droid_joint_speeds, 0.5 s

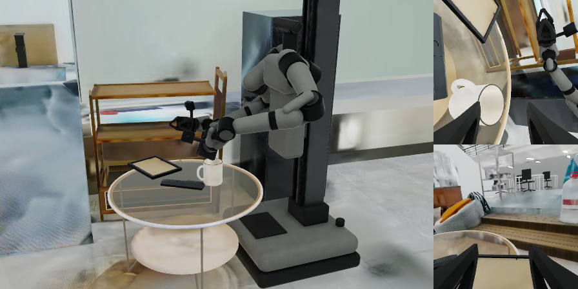R joints 46 48 27 -118 57 -25 -42, 381 -322 160, 86 46 21, 49 -87 -9, 49. L joints -33 64 -43 -112 89 49 -33, 378 78 188, -1 -90 -43, -43 -38 82, 45. Camera 918 1698 822, -32 -88 -34, -94 34 0

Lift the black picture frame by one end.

[-0.08, 0.04, 0.05, -0.07, 1.02, 1.08, 0.47, 0.46, 0.19, -0.03, -0.05, 0.00, 0.64, -0.34, 0.20, 0.50]
